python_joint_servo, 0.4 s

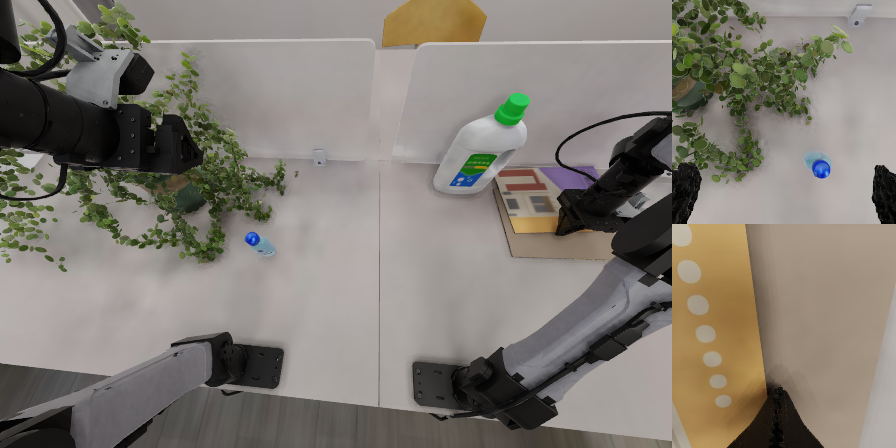R joints -35 136 112 -76 8 55, 330 -488 18, -21 -3 -98, -98 0 21, 1. L joints 12 76 98 -83 7 11, 276 271 303, 48 -2 -88, -2 -100 1, 94. Camera 65 -3 549, 43 8 -90, 8 -100 -5
right.servo_j([-0.611, 2.369, 1.959, -1.318, 0.147, 0.959])
right.gripper.move(0.001)
left.servo_j([0.212, 1.330, 1.710, -1.453, 0.120, 0.193])
left.gripper.move(0.094)

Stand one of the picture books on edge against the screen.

right.servo_j([-0.588, 2.388, 2.003, -1.215, 0.042, 0.966])
right.gripper.move(0.002)
